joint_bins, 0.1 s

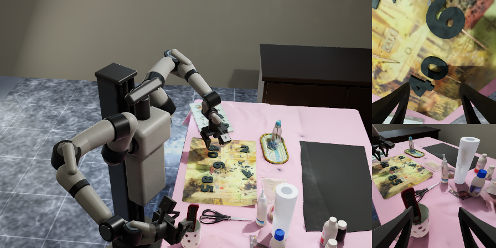R joints -70 92 -75 -96 77 -23 -80, 421 -270 234, 18 95 -27, 98 -19 1, 57. L joints -115 108 -117 -137 63 75 -16, 173 310 70, 0 1 -100, -44 -90 -1, 63. Torso joints 440. Base. Camera 1005 -1073 1285, -48 67 -56, 81 58 0

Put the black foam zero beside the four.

128 128 128 128 128 128 128 163 128 129 128 128 128 128 128 183 128 128 128 128
